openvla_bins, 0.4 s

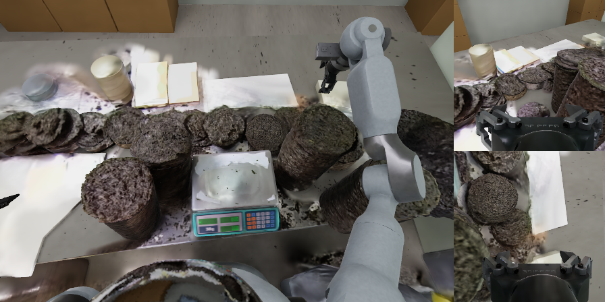R 341 -260 910, 2 5 100, 7 -100 5, 89. L -611 95 688, 40 -35 85, 87 44 -24, 102. Camera 1097, 0 -47 -88

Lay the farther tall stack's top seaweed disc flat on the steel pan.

136 134 124 128 127 125 226 128 128 128 128 128 128 255
